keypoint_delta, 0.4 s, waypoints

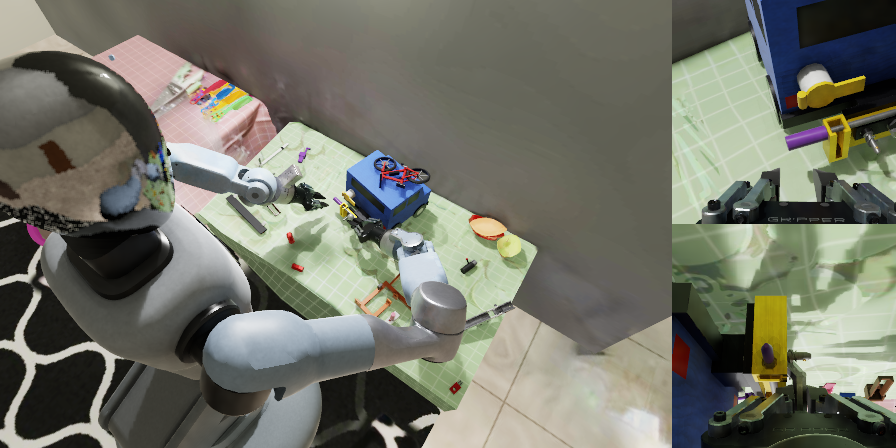R 48 1058 703, -57 45 68, -77 1 -64, 11. L -33 1049 770, 59 73 35, 40 11 -91, 27. Camera 1122, 0 84 55, 100 0 0

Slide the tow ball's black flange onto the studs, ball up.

R503500502511499508488500489 L500500500498500504502501496
